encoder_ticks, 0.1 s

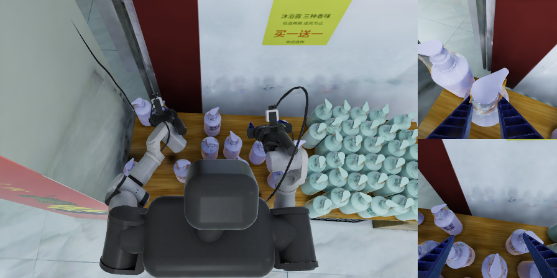R joints -11 -8 -7 -137 -15 88 -92, 438 -224 354, 79 12 -60, 15 -99 -1, 103. L joints -36 20 -31 -75 -14 63 24, 565 214 190, 73 26 -63, 34 -94 0, 34. Camera -40 3 1474, 34 -1 -94, -1 -100 0
1925,1956,1970,484,1878,3046,1001,103,1634,2274,1700,1194,1893,2759,2316,34

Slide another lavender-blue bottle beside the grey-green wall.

1925,1956,1970,484,1878,3046,1001,103,1613,2278,1690,1217,1892,2754,2300,0
